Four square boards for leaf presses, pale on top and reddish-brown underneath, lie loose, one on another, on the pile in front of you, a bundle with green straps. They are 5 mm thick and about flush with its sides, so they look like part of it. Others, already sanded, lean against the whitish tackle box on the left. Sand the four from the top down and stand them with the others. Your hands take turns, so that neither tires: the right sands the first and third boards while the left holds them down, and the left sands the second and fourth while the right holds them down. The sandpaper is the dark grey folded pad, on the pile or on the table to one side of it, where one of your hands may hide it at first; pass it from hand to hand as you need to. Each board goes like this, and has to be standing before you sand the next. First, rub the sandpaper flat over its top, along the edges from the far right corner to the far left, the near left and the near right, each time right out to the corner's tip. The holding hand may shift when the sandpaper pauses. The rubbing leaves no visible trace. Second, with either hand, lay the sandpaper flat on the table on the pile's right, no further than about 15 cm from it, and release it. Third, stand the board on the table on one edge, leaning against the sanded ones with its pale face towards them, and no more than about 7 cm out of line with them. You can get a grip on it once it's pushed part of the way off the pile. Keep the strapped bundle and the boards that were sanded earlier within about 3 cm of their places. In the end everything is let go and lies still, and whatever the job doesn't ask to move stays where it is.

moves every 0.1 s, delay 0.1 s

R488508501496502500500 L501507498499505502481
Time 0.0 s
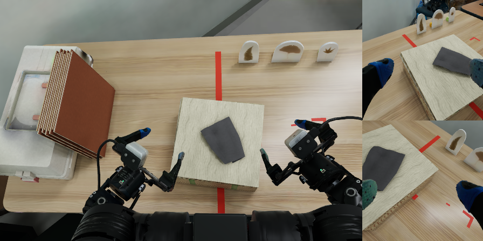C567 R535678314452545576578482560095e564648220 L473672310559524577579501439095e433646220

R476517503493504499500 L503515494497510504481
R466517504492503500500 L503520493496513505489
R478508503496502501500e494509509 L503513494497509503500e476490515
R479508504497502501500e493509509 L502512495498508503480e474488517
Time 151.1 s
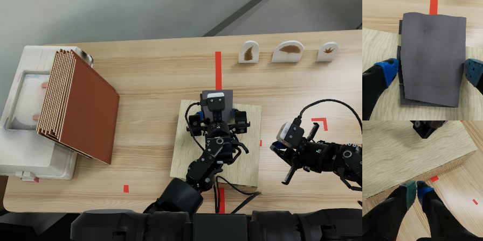C567 R534698312437567539553500585000e587635248 L504709344500565576600497502083e471664262

L502504496498500499467
L506494497498505499490
L510485498498510500490
L515485503500515500490
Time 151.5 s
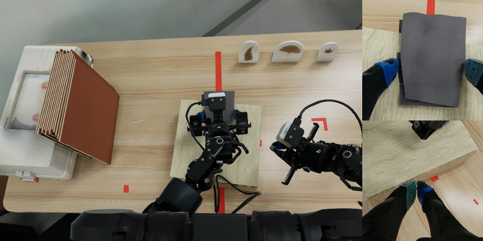C567 R534698312437567539553500585000e587635248 L506708342505569572600496496083e469664262

L517488508502518500490
L516491510503519500490
L516491511503519500490
L516492510502519501490e486494522
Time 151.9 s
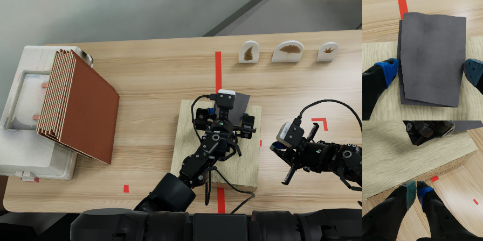C567 R534698312437567539553500585000e588634249 L514707342526570567595495469083e465664266

Re503495505 L515494510502519501490e486492524
Re503494505 L514494511503520502490
L515494509503519501490
L516494509503519500490
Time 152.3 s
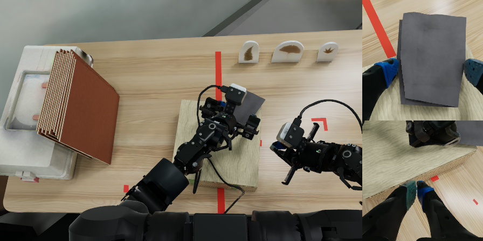C567 R534698312437567539553500585000e588634249 L521707343543571556583494444083e463661274

L515495510502519500490
R494507505 L514494510502517500490
R487513508 L514493509503514500490e502486522
R487516508 L513494507502512500490e502487520
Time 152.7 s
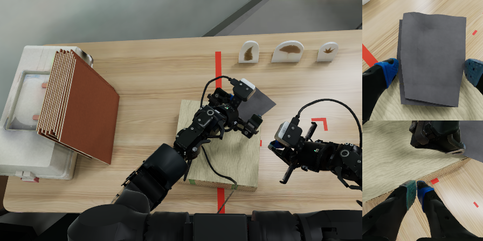C567 R531699314436566539553500585000e587636250 L527707344556571543567493426083e463657281

R495510505 L506495507503508501490
R497508504 L504495507503505500490
R495509504 L508495505502507499490
R494509504 L508494506502507499490
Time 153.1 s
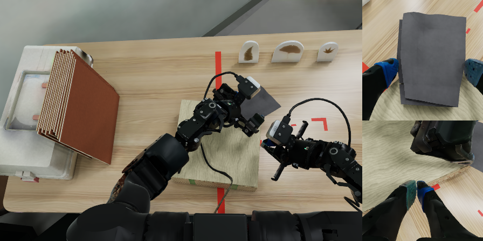C567 R528702316437566540553500585000e584641252 L529707344559572537559493419083e464654285

R496508503e498502509 L506494506503505499490
R497508503e499501509 L505495505503504499490
R497507503 L506495504502505499490
R497506504 L507494505502505500490e503491510
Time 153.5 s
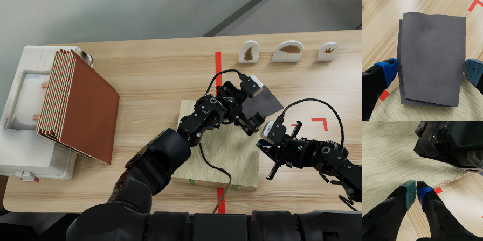C567 R526705317437567539553500585000e583642254 L531707344562571533553493416083e466652288

R497505503 L506494506503504500490e502491510
R499505501 L503494506504503500490
R500503500 L502495504
R501502500 L502495503
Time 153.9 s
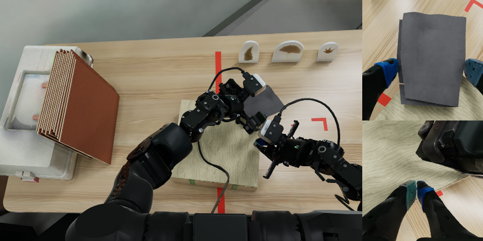C567 R525706318437567539553500585000e582644255 L532707345563571531550493414083e467650290

L502495504
L502495504
L501496503
R501501501 L501498501
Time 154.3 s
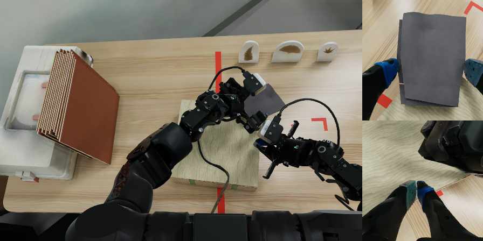C567 R525706317437567539553500585000e582644255 L532706345563571532550494414083e467650290

hold
hold
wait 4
R500508500 L498505500500502500490
R500515501 L497511499500505500490
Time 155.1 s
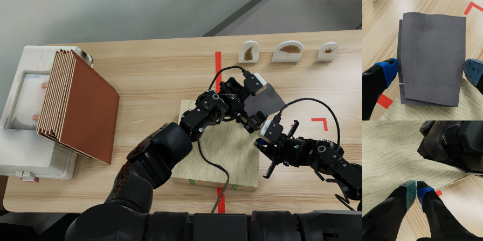C567 R525707318437567539553500585000e581644256 L532705346564570532549494413083e467650290

R499518500 L496514499499504501490
R500516500 L497513499
R500510499 L499507500
R503509496 L498504499
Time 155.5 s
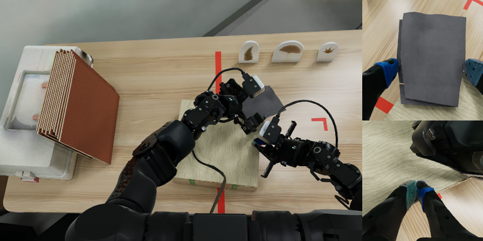C567 R524710320435564541553499585000e579646257 L532709346566570529546494411083e469649291

R503509494498499498500 L489502500501499498490
R503509494498499497500 L481502501502499496490
R503509494497499497500 L480495501502499495490
R503509494497499497500 L487484500502499495490
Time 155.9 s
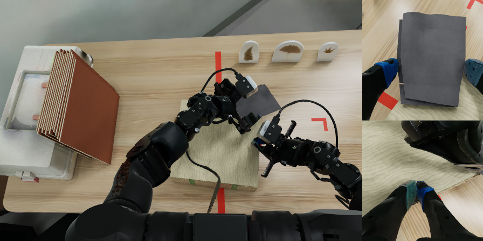C567 R524710320435564541553500585000e579647257 L526708347568566532546496411083e464650290

R503509494498500497500 L481486501501499496490
R504509494498500497500 L470494503
R503509494498500497500e502497503 L467502503e476496500
R504509494498500497500e502496504 L478511502498499502490e491495504
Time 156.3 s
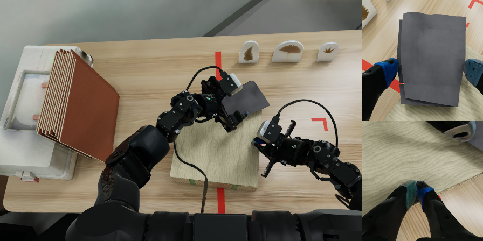C567 R524710320435563541553499585000e579646258 L516705348570563533547494412083e455651289

R504509493497499497500 L487519501498501505490
R504509493497499497500 L479513501497500503490
R504509493497500497500 L466506503
R504509493497500497500 L469503505
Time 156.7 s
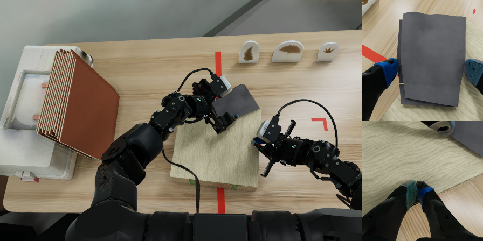C567 R524710320434563541552499585000e580646259 L509709348569565531545494411083e453649290

R504509493497500497500 L470503504
R504509493497500497500 L467503503
R504509493497500497500 L468504504
R504509493497500497500 L468503504
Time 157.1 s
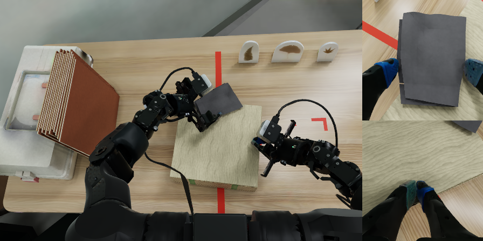C567 R524710320434563541552499585000e580646259 L498709350568566532547494412083e447648290

R504509493497500497500 L466503503
R504509493497500497500 L469504504
R504509493497500497500 L468503504500497502490
R504509493497500497500 L466503502
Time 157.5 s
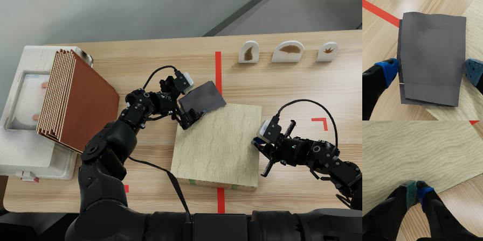C567 R524710320434563541552499585000e580646259 L489709351569565532546495411083e444646290

R504509493497500497500 L469504502
R504509493497500497500 L480504502499500504490
R504509493497500497500 L494503500
R504509493498500497500 L498494499501500499490
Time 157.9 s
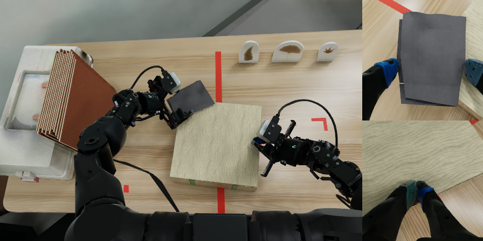C567 R524710320434563541553500585000e580645259 L481709352568566533547495412083e441642292

R504509493498500497500 L498484498502499496490
R504509493497500497500e502497503 L497487495501500497490
R504509493497499497500e502497503 L498494492
R504509493498499496500 L500508490499501501490e497510489
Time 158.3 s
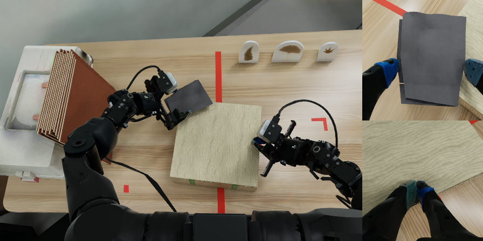C567 R524710320434563541553500585000e580645259 L481705350570564533546495411083e436641290

R504509493498499496500 L498517490498501504490e504515490
R504509493498499496500 L496514478497501502490
R504509493498499497500 L494505468498502500490
R504509493498499497500 L493503475
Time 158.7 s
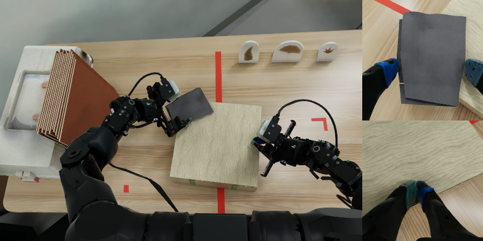C567 R524710320434563541553500585000e580645259 L479709343569566530543496410083e433644285

R504509493497500497500 L495503474499502501490
R504509493497500497500 L495503467499503501490
R504509493497500497500 L494504474e487502481
R504509493498499496500 L495503475499503500490e489502481
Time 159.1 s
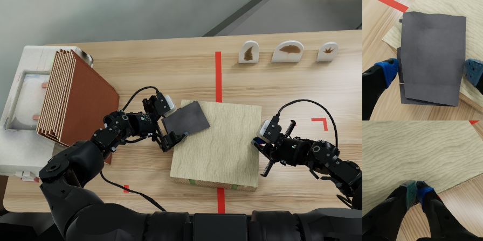C567 R524710320434563541553500585000e580645259 L477709334570566529541496409083e425643278

R504509493498499496500 L494503467499504500490
R504509493497500497500 L493503474
R504509493497500497500 L494503475499502501490
R504509493497499497500 L494503467499503501490
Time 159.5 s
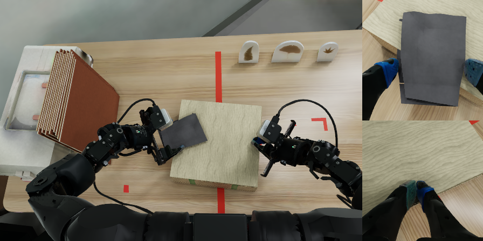C567 R524710320434563541553500585000e580645259 L476709324571565526537496407083e421642272

R504509493498499497500 L494503474498502501490
R504509493498500496500 L495503473499503501490
R504509493497500497500 L494503467499504501490
R504509493497500497500 L493504473498502501490
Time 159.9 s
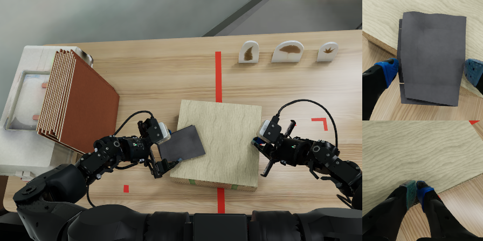C567 R524710320435564541553499585000e580645259 L474709313573565522533496406083e417639267

R504509493497500497500 L494503474499502502490
R504509493497500497500 L493503466499504502490
R504509493497499497500 L494504473498503501490e495496485
R504509493497499497500 L497503489504501500490e498501487
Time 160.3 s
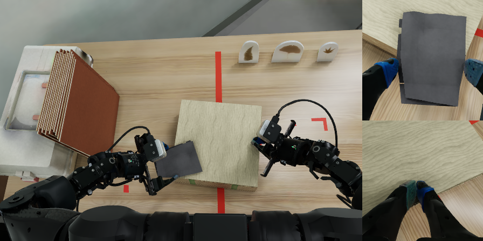C567 R524710320435564541553500585000e580645259 L472709303573565520530496405083e414636262

R504509493498500497500 L498501497510500499490
R504509493498500497500 L501492497505500505490
R504509493498500497500 L503485496498499512490
R504509493497500497500 L519487496498501508490
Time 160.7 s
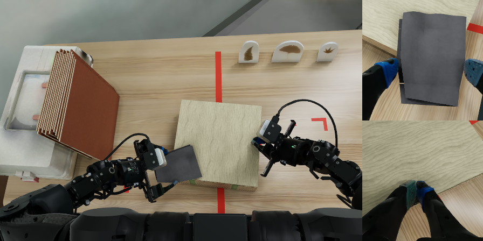C567 R524710320435564541553500585000e580645260 L472707301567570523529503404083e413635259

R504509493497499497500e502497502 L534492497
R504509493498499497500 L526497498
R504509493498499497500 L514507498500501499490
R504509493497500497500 L507519498
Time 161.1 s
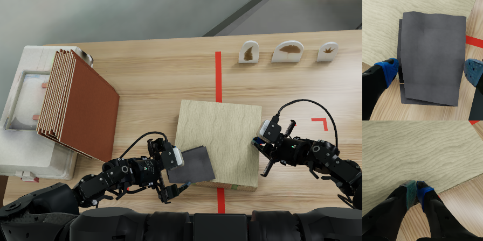C567 R524710320434563541553499585000e580644260 L481705301568570522527504404083e414638260

R504509493497500497500 L520515496
R504509493497500497500 L530508495499501501490
R504509493497499496500 L522506493e511516498
R504509493497500496500 L522505490499502502490e512516497
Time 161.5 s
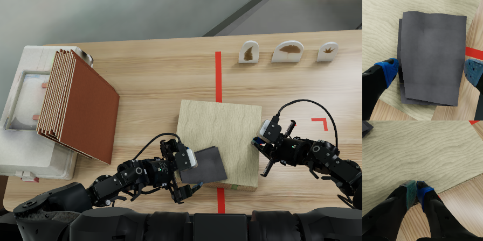C567 R524710320434563541553500585000e580644260 L492708300569568522526505404083e418643262

R504509493498500497500 L526505490498502502490
R504509493498500497500 L523505491498502501490
R504509493498500497500 L523505491499502502490
R504509493497499497500 L527504494
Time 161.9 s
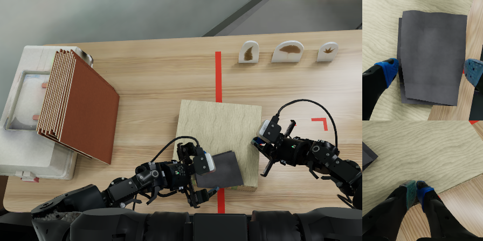C567 R524710320435564541553499585000e580644260 L500708298570569520524504403083e423649262

R504509493497499497500 L523503494499501501490
R504509493498500497500 L522504493499502502490
R505509493498500497500 L526505495e522517498
R504509493497500497500 L524503495499501501490e519515496
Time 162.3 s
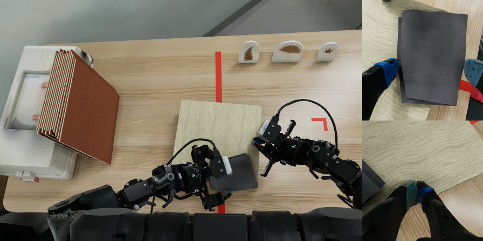C567 R524710320435564541553499585000e580644260 L513708295570569519521505402083e430654263

R504509493497500497500 L521504494498501501490
R505509493497500497500 L526504496
R505509493498499497500 L523503496
R504509493498499497500 L507504498
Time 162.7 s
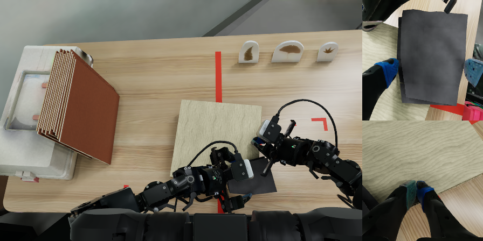C567 R524710320435564541553500585000e581644260 L524708292571569516519503402083e437659263

R504509493497500497500 L496505501
R504494493497500497500 L497496501
R504480493497500497500 L497488501
R502481496 L490488507
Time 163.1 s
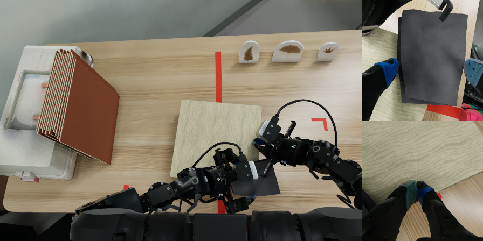C567 R526709318438569538553500585000e582643260 L523707292569571516519503402083e437659263

R495487502502499502500 L484493514
R496494501 L481498515
R497495501 L490498509e496498497
R496495501 L492498507e497499496
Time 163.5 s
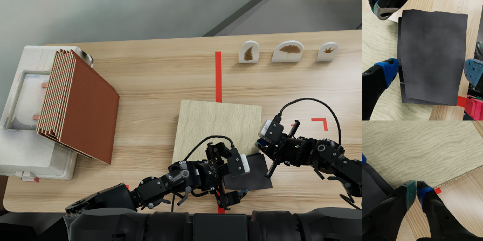C567 R526707318438568538552500585000e583641259 L517705296568571516520503402083e434657264

R496495501 L491499506
R498496501 L491499507
R499498501 L492499506
L493499505
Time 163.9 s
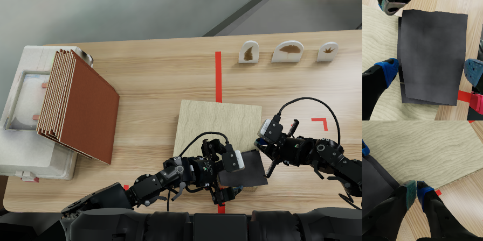C567 R525706318437568539552500585000e583641259 L515705298569571516520503402083e433656263

L492499506
L492499506
L494499506
L496500503
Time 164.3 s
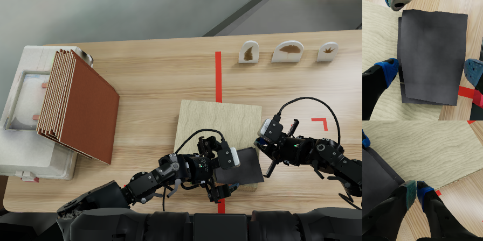C567 R525706318437567539552500585000e583641259 L512704300569571516520504402083e431655264

L498500502
L498501501
L498501501
hold
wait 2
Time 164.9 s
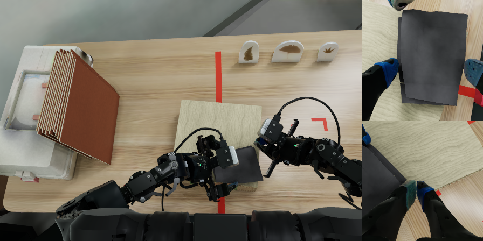C567 R525706318437567539552500585000e584640258 L512704300569571517520503402083e431655264

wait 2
R509497500500508500516 L498500510500492500490
R517494500500516500516 L497500521500484499490
R522494498500519500527 L497500525500480498490
R520494498500519500517 L497500523500480498490
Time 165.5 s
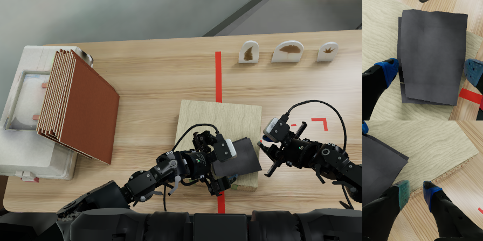C567 R531704319445567550567500574023e586638255 L511704307566569529537504407083e433656263

R520494498499519500525 L497500523499479499490
R520492498499519500517 L497500523499479499490
R520493498500519500524 L498500523500480498490
R520493498500518500517 L496501523500480498490
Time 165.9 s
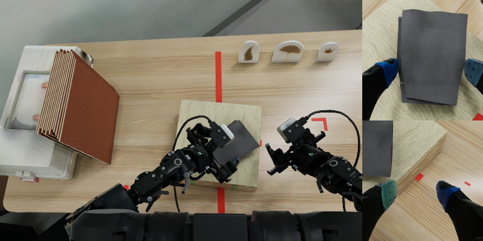C567 R539701318459567562583500555050e588634251 L510703316558568545560502420083e436659261

R520493498500518500525 L496501524499479499490
R521493499500519499517 L496500524499479499490
R520493499500519500524 L497499523500480499490
R520492499500518500517 L496500524500480499490
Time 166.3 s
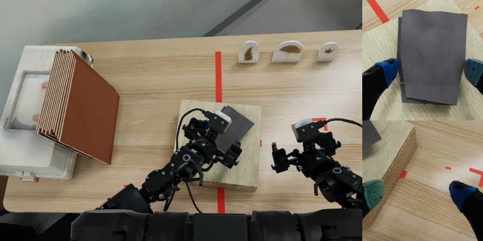C567 R549698318480567572596500527086e589631248 L508703327542567561583500444083e444662261

R512496499500510500509 L496501524500480499490
R503499499e499503495 L496500525500480499490
Re498504495 L496499524500479499490e530504504
L496498525500479498490e532503505
